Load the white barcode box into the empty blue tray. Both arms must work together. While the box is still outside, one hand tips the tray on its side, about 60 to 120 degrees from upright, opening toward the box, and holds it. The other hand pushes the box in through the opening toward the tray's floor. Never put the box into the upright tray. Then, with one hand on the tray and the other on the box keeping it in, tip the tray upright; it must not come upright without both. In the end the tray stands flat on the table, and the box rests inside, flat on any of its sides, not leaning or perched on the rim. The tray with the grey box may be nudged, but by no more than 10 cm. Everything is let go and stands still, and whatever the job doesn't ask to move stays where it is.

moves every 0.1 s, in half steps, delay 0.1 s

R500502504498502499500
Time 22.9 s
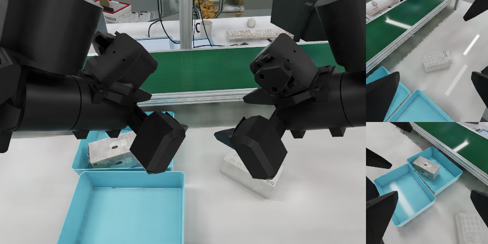C549 R516566305437564545559501581087 L494564310560562551564501423087

R497510516492506499500
R497522533486514496500
R496536550478522495500
R499550565473528493500
R502562577466534492500
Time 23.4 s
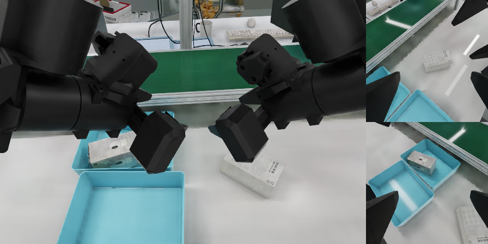C549 R516571313445571544568508573086 L494564310560562551564501423086

R509574586462540492500
R516588594459546493500
R526602598457550493500
R538612599456554492500
R551620594453556493500
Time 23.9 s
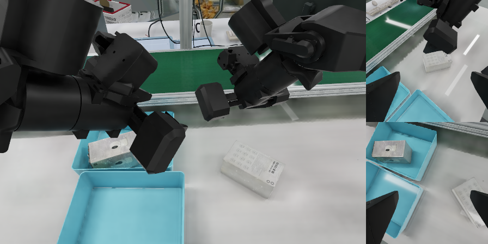C549 R520594336467588534591521536086 L494564310560562551564501423086

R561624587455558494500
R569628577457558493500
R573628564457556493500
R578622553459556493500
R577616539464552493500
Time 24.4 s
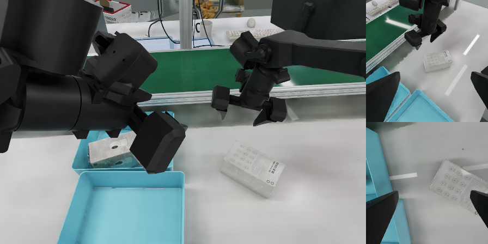C549 R537626355485598509596516479086 L494564310560562551564501423086

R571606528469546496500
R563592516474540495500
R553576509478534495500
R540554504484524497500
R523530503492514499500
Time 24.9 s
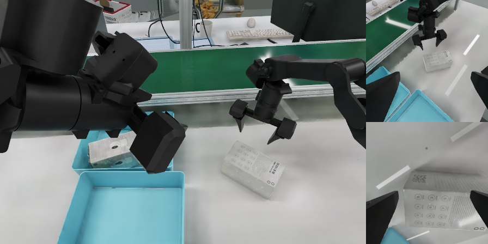C549 R553650360490599489583502444086 L494564310560562551564501423086

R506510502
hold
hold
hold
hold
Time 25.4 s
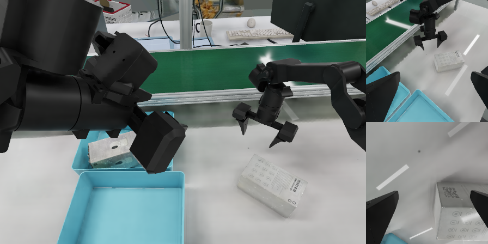C549 R555653360490599487581500441086 L494564310560562551564501423086

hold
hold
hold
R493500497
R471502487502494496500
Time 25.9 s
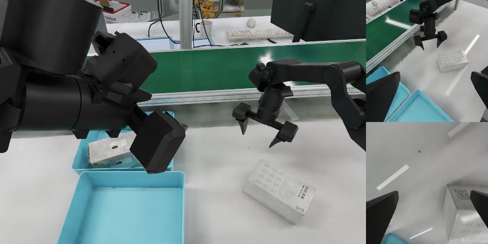C549 R555653360490599487580500441086 L494564310560562551564501423086

R439500476508486492500
R409500459512480488500
R391500445517476486500
R377500426522472485500
R372498408525470487500
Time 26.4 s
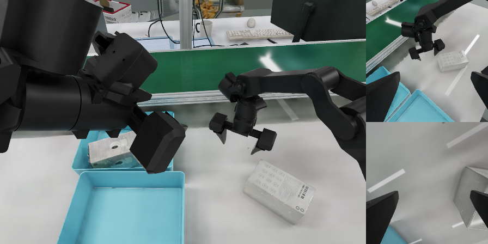C549 R535653351500600496588498453086 L494564310560562551564501423086

R374496392528468490500
R381492382529468493500
R392490376531470498500
R409490372530472502500
R427490375526474505500
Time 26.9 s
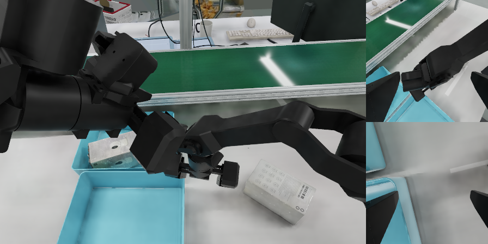C549 R506651322504597522598501479086 L494564310560562551564501423086

R446488388524478506500
R460490405519482506500
R473492430515486506500
R488496458509492504500
R496498485
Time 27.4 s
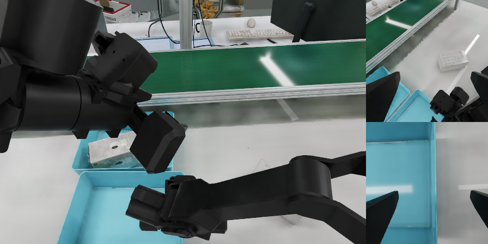C549 R494648299494592538600508497086 L494564310560562551564501423086

hold
hold
hold
hold
R501512503500500500460
R502524505500500500460
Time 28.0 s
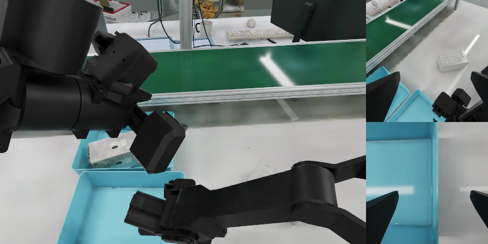C549 R494648298493592540600508497079 L494564310560562551564501423086

R503530508500500500474
R503530508
R501522507500500500510
R501522507500500500481
R501526509500500500486
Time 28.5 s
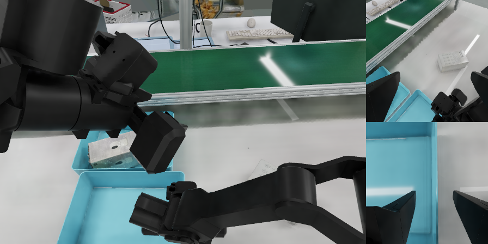C549 R494655299493591540600509497039 L494564310560562551564501423086

R501530509
R501530507500500500506
R502522505
R501522507
R498524510
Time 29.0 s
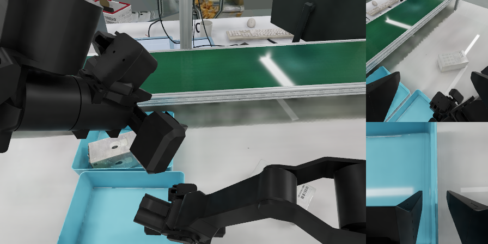C549 R495661301493591540600509497028 L494564310560562551564501423086

R497528512
R496528514
R497518507
R497514507500500500491
R497518507500500500491
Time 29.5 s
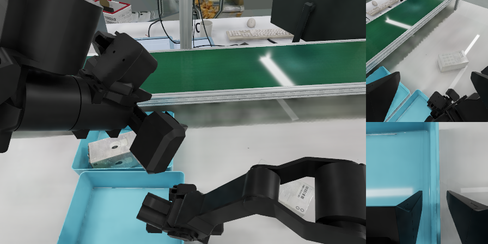C549 R495667304493591540600509497026 L494564310560562551564501423086

R498514506500500500477
R497504501500498500484
R499502502500498500492
hold
hold
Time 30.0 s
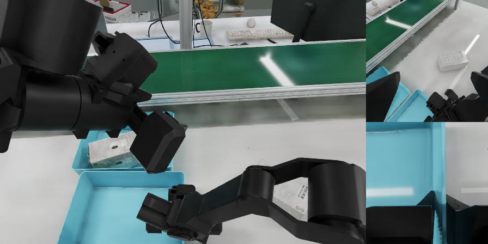C549 R494669305493591540600509497001 L494564310560562551564501423086

hold
R502482501
R503462503
R522434509502500501500
R540414517
R553418523501490503499
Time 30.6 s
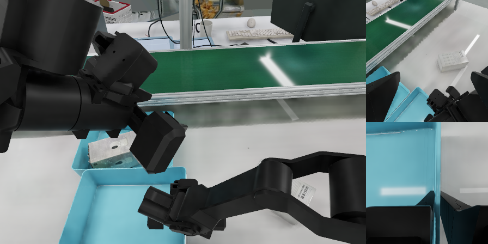C549 R497660305493592540600508498002 L494564310560562551564501423086

R559432525502476501498
R553446525502466501498
R545452526502462501498
R544456523502460501498
R546456524502460501498
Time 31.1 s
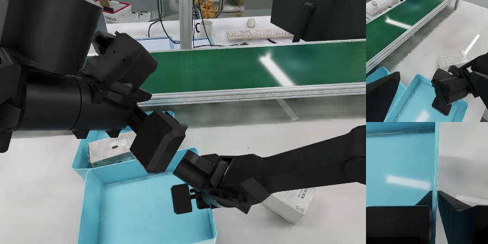C549 R511645311484591537597508521003 L494564310560562551564501423086

R545456526503460499498
R547454527503460499498
R548456525503460499498
R548456525502462501498
R548456525502464501498
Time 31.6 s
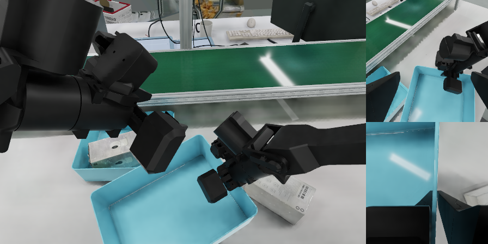C549 R523634317473591530584507553003 L494564310560562551564501423086

R546458524500466500498
R545456526502470501498
R545456526502472501498
R547454527503474499498
R550454526501474498498
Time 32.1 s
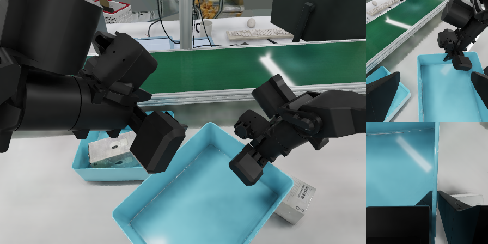C549 R535624323466591522567508574003 L494564310560562551564501423086

R557450529500474500498
R562444533502474501498
R569438538502484501498
R574432540501492498498
R576432541509498493498
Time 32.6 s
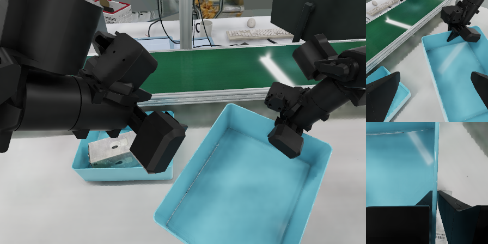C549 R551611332463591516553507585003 L494564310560562551564501423086

R577432544520498489498
R566440539529500484498
R562442537534502482498
R551450533535500480498
R548454531535500480498
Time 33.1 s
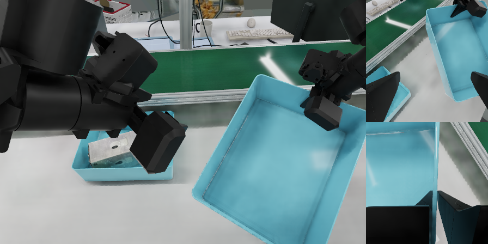C549 R569596342473590533552484584003 L494564310560562551564501423086

R541458526535500480498
R538460523535500480498
R536464522535502480498
R534466521535502480498
R533468520535500480498
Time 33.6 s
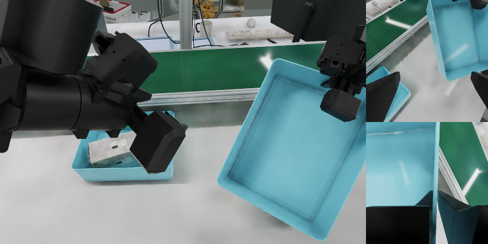C549 R579587349489580559546452575003 L494564310560562551564501423086

R529468519535500480498
R525470517535500480498
R525470517535500480498
R522470516537500479498
R521474513537502479498
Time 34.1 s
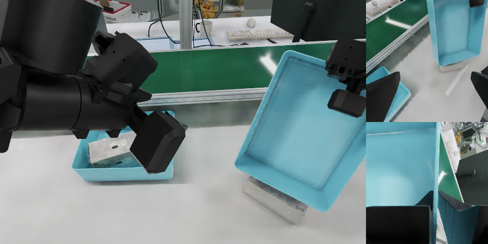C549 R586581354500560580535425557003 L494564310560562551564501423086

R519478510535502480498
R516478509535502480498
R510482507535500480498
R508484506536500481499
R501492503530500485499
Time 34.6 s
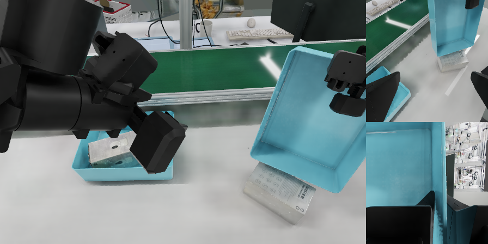C549 R590577357509533594520407531001 L494564310560562551564501423086

R494498498523500486499
R493500495521502487499
R496498498515502491499
R496498498510500496499
R494500498508500497499
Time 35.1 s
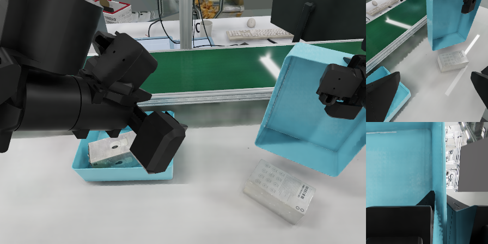C549 R589577357512515598510402514001 L494564310560562551564501423086

R494500498506500496499
R498498499
hold
hold
R500496500
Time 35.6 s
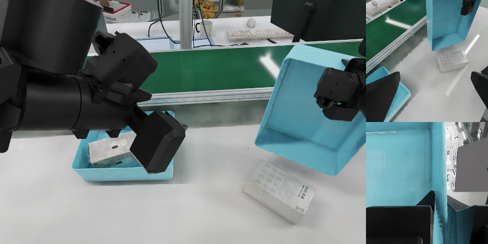C549 R589578357512512599509401511001 L494564310560562551564501423086

R500494500
R498496499
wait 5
L506502502
L519506510
L539512521500502500500
L558522531502504501500
L576534535502506501500
L592546539502506501500
L605560540502506501500
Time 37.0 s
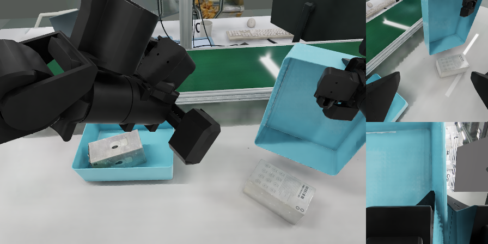C549 R589577357512512599509401511001 L507570316561562549562502421086

L614574538503506499500
L618586535503508499500
L619600527503508499500
L617614517502508501500
L612626509502508501500
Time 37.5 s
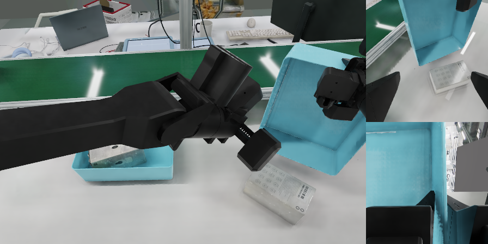C549 R589577357512512599509401511001 L536593324564561546556504417086

L602634500502506501500
L592634494503506499500
L578632485503506499500
L563628479503508499500
L551616476503506499500
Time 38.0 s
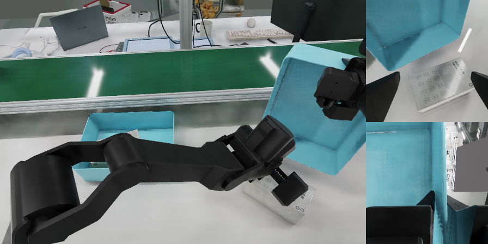C549 R589577357512512599509401511001 L558627322566561543551506414086

L539602475503504499500
L528582479503504499500
L518564484
L510536491
L503512497
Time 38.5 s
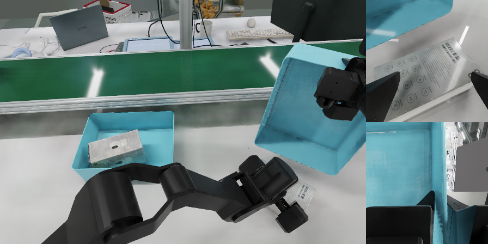C549 R589577357512512599509401511001 L565649317568560542547507412086

hold
hold
hold
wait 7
L502504501498500499460
L502508501498500499460
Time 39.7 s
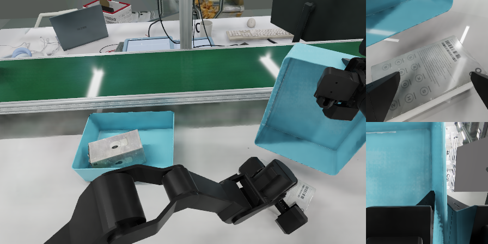C549 R589577357512512599509401511001 L566650317568560542548507412079

L502512501498498499460
L501512503498496499460
L499510502498496499471
L501508503498498499483
L501508503498498499500
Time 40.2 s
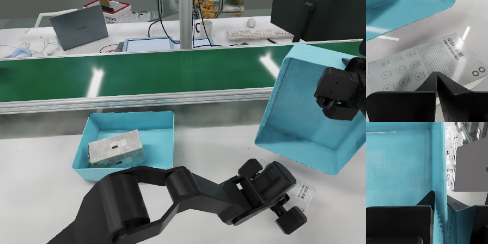C549 R589577357512512599509401511001 L566652317568560543549506413000

L502508501496498498500
L502506501
L501504503
L500508500
L502508501
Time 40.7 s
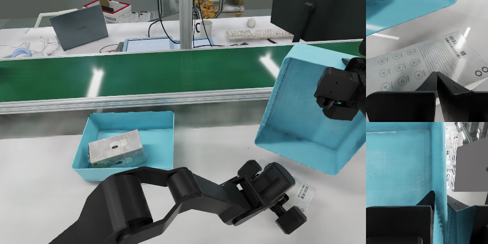C549 R589577357512512599509401511001 L566654318567560543551504414000

L502504501
L500506500499498502500
L498508499
L497510497
L495510496
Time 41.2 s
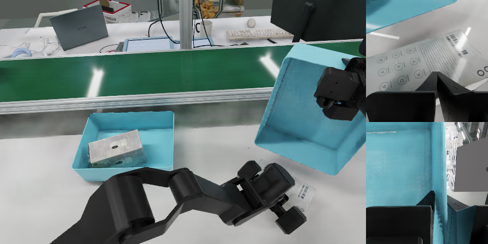C549 R589577357512512599509401511001 L566655318567560543551504414000

L494512498498500504500
L494512498
L496508498
L496510498
L496510498
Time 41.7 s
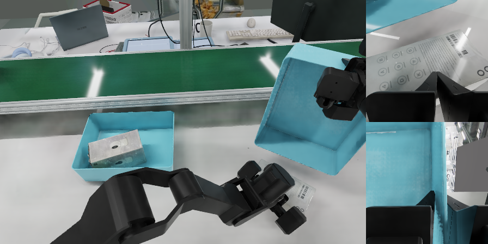C549 R589577357512512599509401511001 L566655318567560543551504414000

L498506499
L498506499
L498506499
L498506499
R503506499 L498506499
R504514500 L498506499
R507524499 L498504499
R508528497500498500499 L498504499
R505530498 L496506498
R503532499 L498504499
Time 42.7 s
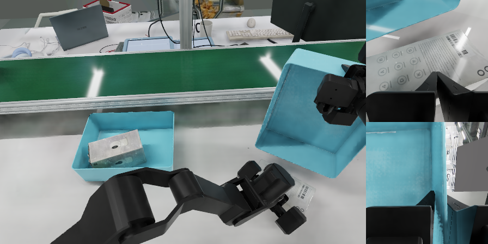C549 R590582356511512599509401511001 L566655318567560543551504414000

R501532498 L496504498
R499532497 L496504498
R498530499 L495508496
R499530497 L494510498
R499530497 L493514497498500504500
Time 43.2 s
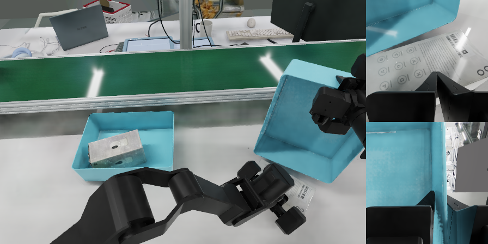C549 R590589356511512599509401511001 L566655318567560543551504414000

R499530497 L493514495
R498530499 L492518494498500506500
R499532497 L492516494
R501528498 L486516487498502506500
R500524500 L481518479496504505500
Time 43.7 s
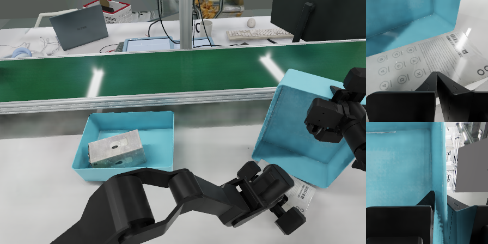C549 R590596355511512599509401511001 L565655318567560543552504414000

R500520500 L479514474498504506500
R501518498 L474516474
R496514490 L478514475
R490510483 L482516481498502504500
R486508477 L488516488
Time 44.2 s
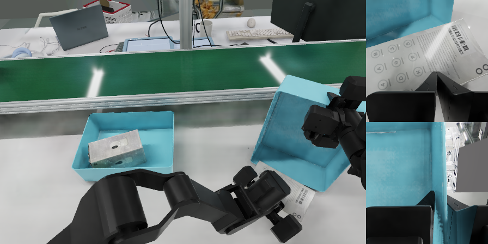C549 R589600354511512599508401511001 L562654313567561542550505414000

R487504475 L490514493
R485502474 L492514494
R485502474 L493514495
R485504474 L495514496
R487502475 L495512496
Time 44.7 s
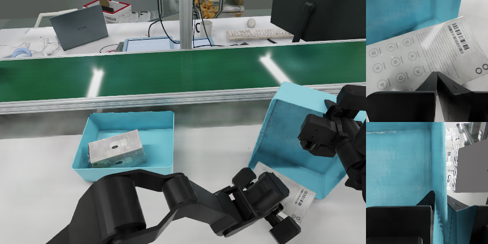C549 R585601348511511599508401511001 L561655312568561542550505413000

R489508480 L495512496
R493512486 L493514495
R498520490497500501499 L497512501
R499526493496500500499 L501506507499500502500
R502520496 L506504511
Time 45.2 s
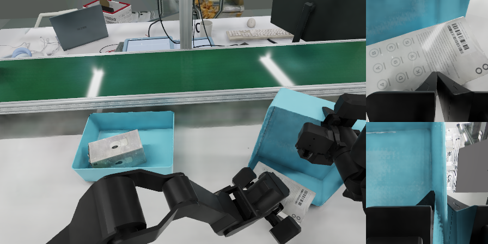C549 R583602344511511599508401510001 L562655313567561542550505414000

R502516496 L511502515498498499500
R502516496 L514502519
R502514496 L514502519
R502514496494500498499 L509492510500498500500
R502514494494500498499 L507480503502500496500
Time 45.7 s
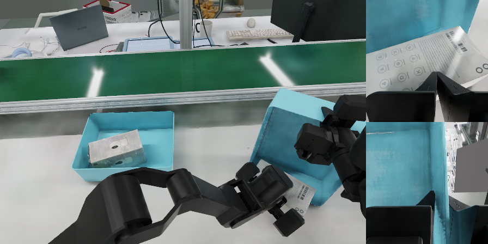C549 R583603345510510599509401509001 L565655317567561542551504414000

R502514494 L504480500
R502514496 L495486491
R503514497 L490490483
R502514496 L486496477
R502514496 L486496477
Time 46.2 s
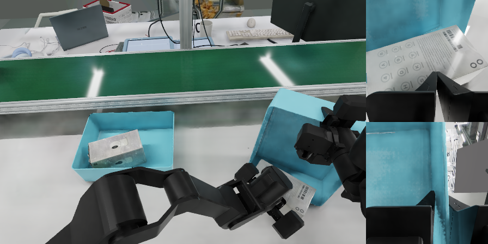C549 R583603345510510599508401509001 L563653314567562542551504414000

R502512496 L486500477
R502514496 L487508479
R502514494 L494514489
R502514494 L498520495
R502514496 L502522501
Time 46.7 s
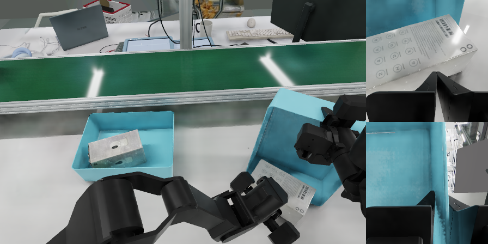C549 R583603345510510599508401509001 L560656310567561542550504414000

R502514496 L503524499
R502514496 L504526502
R502514496 L506524501
R502512496 L507524503
R502514496 L508522506
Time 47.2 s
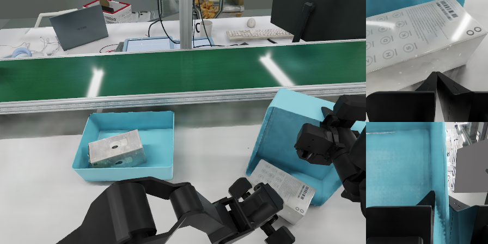C549 R583603345510510599508401509001 L559663309567561542550504414000

R504514495 L511520509
R504514495 L512516512
R502514496 L517504516
R502514496 L520494519
R502514496 L524490521
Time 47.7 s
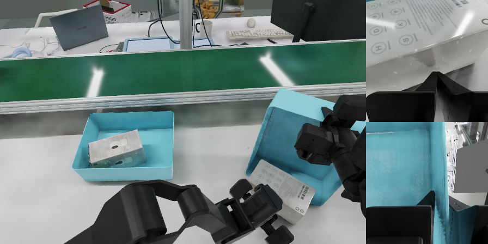C549 R583603345510510599508401509001 L562668312567561542551504414000

R502512496 L525488524502500496500
R502514496 L524488525
R502514494 L522490525501498498500
R502514496 L514492517
R502514496 L513492514
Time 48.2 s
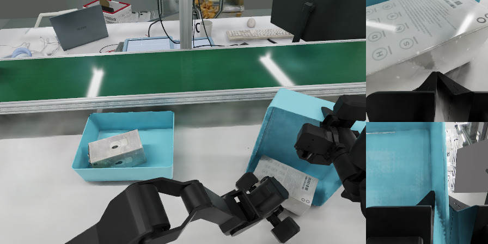C549 R583603345510510599508401509001 L566668317567561542551503414000

R502514496 L514492517501498498500
R504514495 L514492517
R502512496 L513492516
R502514496 L513492516503498499500
R502516494 L513490514
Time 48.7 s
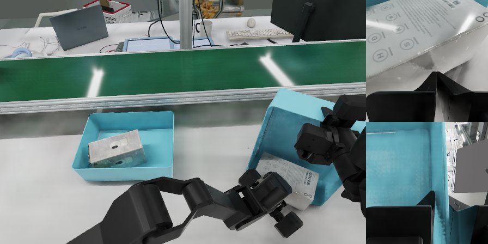C549 R583603345510510599508401509001 L569668320567561543552503415000

R502514494 L512494514
R502514496 L510492513
R502514496 L510492513
R502514496 L511492511501498498500
R502514496 L508492512
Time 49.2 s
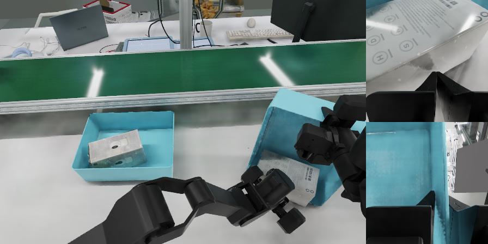C549 R583603345510510599508401509001 L571667322566561544553504415000

R502512496 L506494511
R502514496 L508492512
R502512496 L507492509
R502512496 L506492507
R502514494 L507492509
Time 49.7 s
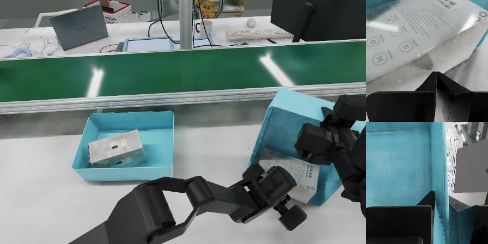C549 R583603345511510599508401509001 L572667324566561544553504415000

R502514496 L509492510
R502514496 L508492512501498498500
R502514496 L509492510
R503514497 L509492510
R502514496 L505492509
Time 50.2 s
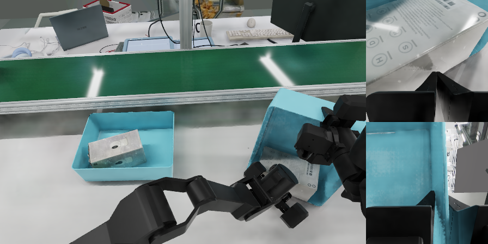C549 R583603345511510599508401509001 L574667325566561544553504416000

R502514496 L503494508
R502514496 L501494507
R502514496 L503494503
R502512496 L503494503
R502514496 L501494507
R502514496 L503492503
R500514496 L502492505
R502514496 L500494504
R502512496 L503494499
